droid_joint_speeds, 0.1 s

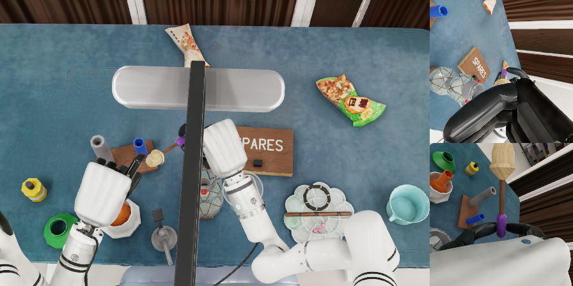R joints 56 -109 17 -81 -74 85 -25, 444 53 271, 35 83 -43, 62 14 77, 13, tips 2 103 113, -13 117 145, -18 70 92, -34 75 80, -51 77 69. L joints -54 -90 20 -114 89 128 64, 355 125 336, 66 -53 -52, 42 -31 85, 40, tips -1 94 123, 16 130 147, 20 69 88, 37 74 78, 53 77 69. Camera 7 -18 1209, 42 0 -91, 0 -100 0

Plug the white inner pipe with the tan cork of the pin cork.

[0.03, 0.03, -0.19, 0.27, -0.35, 0.17, -0.04, 1.00, 0.000, 0.000, 0.000, 0.000, 0.000, 0.000, 0.000, 0.000, 0.000, 0.000, 0.000, 0.000, 0.000, 0.000, 0.000, 0.68, 0.29, -0.10, -0.39, 0.12, -0.51, -0.13, 0.54, 0.000, 0.000, 0.000, 0.000, 0.000, 0.000, 0.000, 0.000, 0.000, 0.000, 0.000, 0.000, 0.000, 0.000, 0.000]
